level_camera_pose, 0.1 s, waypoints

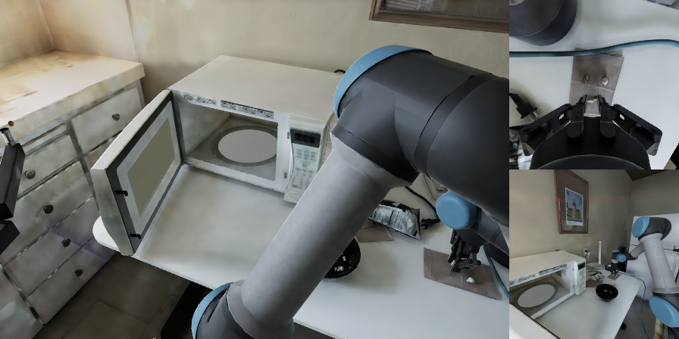R 521 692 528, 1 100 0, -23 0 -97, 23. Camera 728, 0 60 80, 100 -1 0
R630673382501600500477500403023

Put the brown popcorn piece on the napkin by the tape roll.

R631674381500600499476499403023
